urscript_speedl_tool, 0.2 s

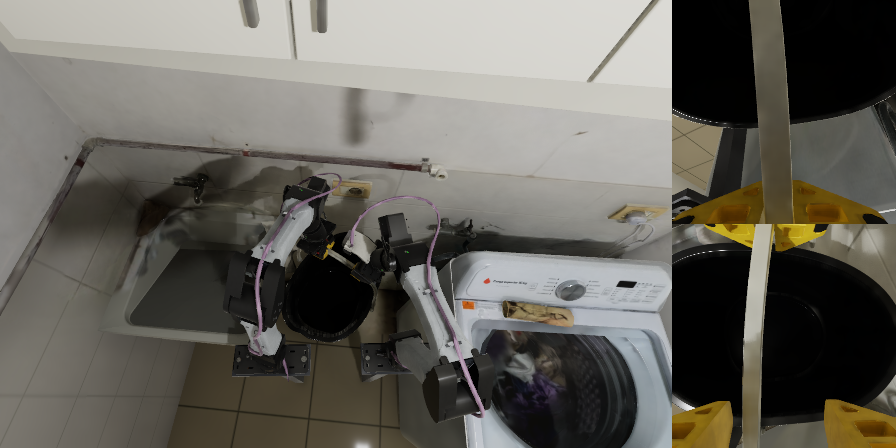R 81 831 322, -45 85 27, 47 -3 88, 42. L -14 863 368, 26 96 -12, 54 -4 84, 7. Camera 988, 2 88 47, 100 -2 0

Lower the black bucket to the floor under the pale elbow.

speedl(in_tool([0.017, -0.003, -0.002, -0.04, -0.64, -0.01]), a=5) # right
rq_move(141) # right
speedl(in_tool([0.000, -0.004, -0.001, 0.00, 0.00, 0.01]), a=5) # left
rq_move(255) # left
